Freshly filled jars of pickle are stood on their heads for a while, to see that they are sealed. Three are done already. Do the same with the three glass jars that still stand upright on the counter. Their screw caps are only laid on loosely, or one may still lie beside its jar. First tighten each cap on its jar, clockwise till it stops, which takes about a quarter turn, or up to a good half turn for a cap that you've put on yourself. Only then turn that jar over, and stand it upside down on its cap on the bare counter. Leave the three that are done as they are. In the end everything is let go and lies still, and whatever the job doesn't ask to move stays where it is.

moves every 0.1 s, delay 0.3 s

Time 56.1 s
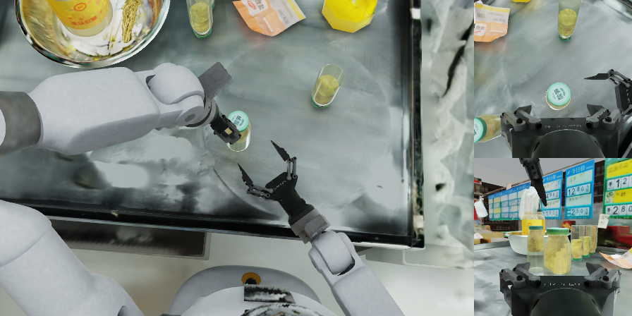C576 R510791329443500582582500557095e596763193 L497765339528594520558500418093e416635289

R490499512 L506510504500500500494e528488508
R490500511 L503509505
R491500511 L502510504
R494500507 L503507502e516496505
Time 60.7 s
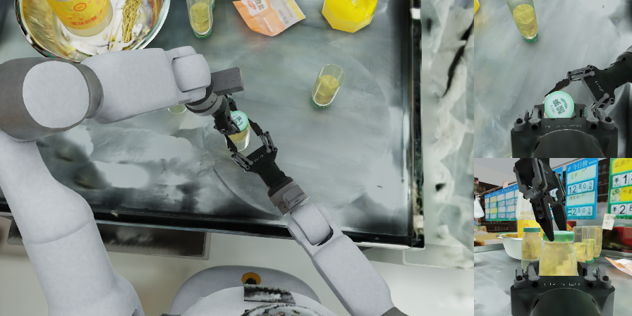C576 R498790345443499582582500557062e591768211 L503780342533594502506501400050e437638300

L501500501500520500490
L501501501500520500490
L501500501500519500490e502511507
L501500501500519499490e500512507
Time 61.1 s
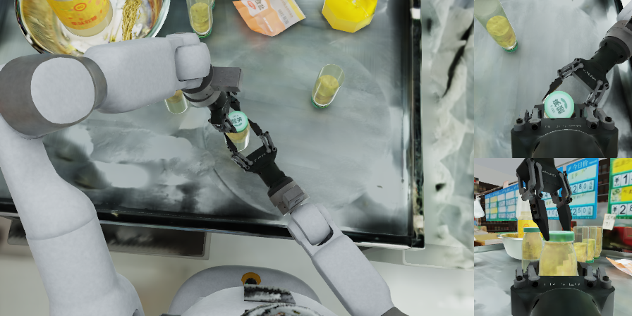C576 R498790345443499582582500557062e591768211 L503780341533594492477500403050e438640302

L502500501500519499490
L501500501500519500490
L502500501500520500490
L502500501500517500490e500513506
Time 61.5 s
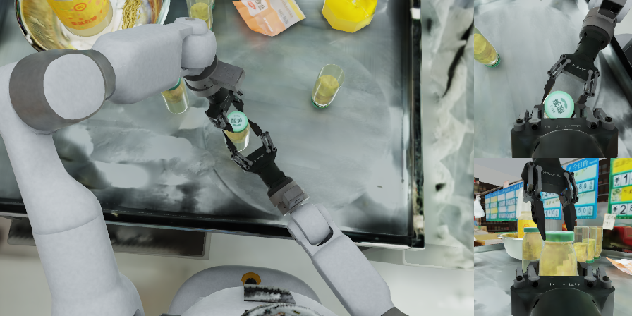C576 R498790345443500582582500557062e591768211 L502780341530594483450500413050e441644304

L502500501500514500490e497513506
L502500501500512499490
L500500500500500500490
L500500500500500500490
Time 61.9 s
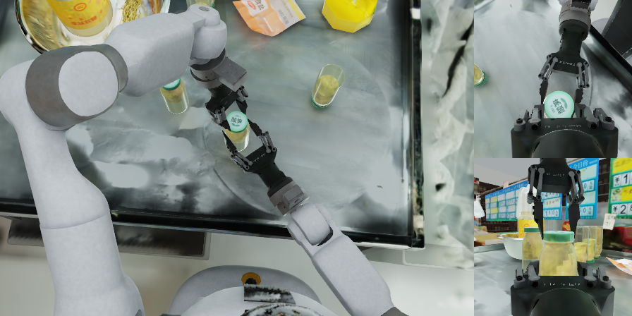C576 R498790345443500582582501557062e591768211 L502780341524594476430499428050e443647306

hold
hold
hold
hold
